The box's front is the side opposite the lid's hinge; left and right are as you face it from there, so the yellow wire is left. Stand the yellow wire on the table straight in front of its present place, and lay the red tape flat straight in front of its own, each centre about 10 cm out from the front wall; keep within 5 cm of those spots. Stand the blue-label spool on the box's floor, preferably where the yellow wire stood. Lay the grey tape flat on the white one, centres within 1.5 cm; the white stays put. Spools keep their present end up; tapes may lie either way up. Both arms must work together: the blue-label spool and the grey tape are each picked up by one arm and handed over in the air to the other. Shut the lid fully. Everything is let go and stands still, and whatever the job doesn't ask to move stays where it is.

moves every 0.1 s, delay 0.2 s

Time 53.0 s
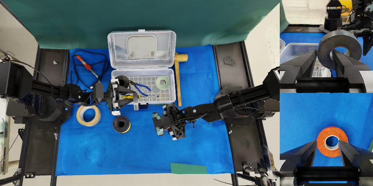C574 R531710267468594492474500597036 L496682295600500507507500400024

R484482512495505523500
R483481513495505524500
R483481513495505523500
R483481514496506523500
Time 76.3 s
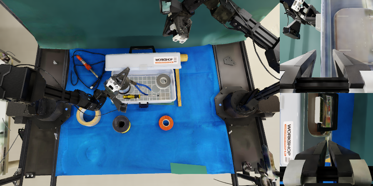C574 R525653351449586495493501600000 L489666320571469563497589546025

L498497503
L498497502
L499497501
R500509497 L491499495
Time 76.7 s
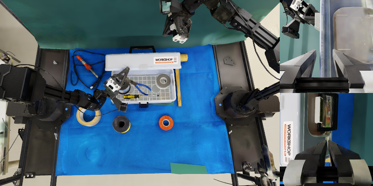C574 R525653351449586495493501600000 L489666321570470564497589545025

R500519495 L484502489
R501529491 L479501480496504497506
R501532487 L477498475492509495506
R500525477 L477492478488512493510
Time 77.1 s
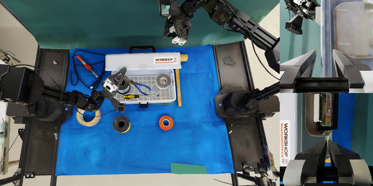C574 R525658351450586496494501600000 L485666319569469565497589545026

R499516468 L479489482486514492507
R498506463 L481489484484514493511
R499502462 L483490482484515494508
R499502462 L484490481483515495511
